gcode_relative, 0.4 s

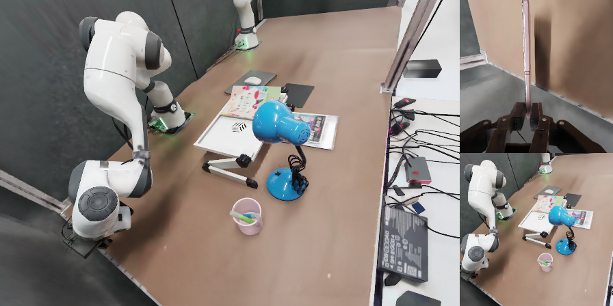R 200 -656 88, -65 -30 -70, 74 -1 -67, 8. Camera 826 -547 642, -46 51 -73, 86 47 -21

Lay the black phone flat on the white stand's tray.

G91 G1 X-0.3 Y20.5 Z17.8 A0.0 B-0.2 C0.0 S0.2
